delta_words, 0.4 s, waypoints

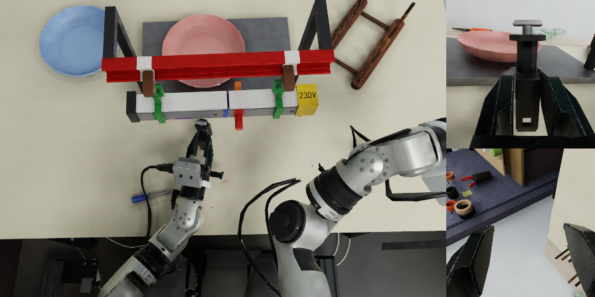R 373 569 192, 80 51 31, -55 84 2, 59. L -42 759 247, 17 -9 98, 97 -13 -18, 18. Camera 830, 0 96 28, 100 0 0

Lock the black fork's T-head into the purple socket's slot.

R left 14 down 80 tipnear 2 ccw 6 tipleft 34 open 1 L left 27 up 14 away 18 tipaway 9 ccw 12 tipleft 6 close 18
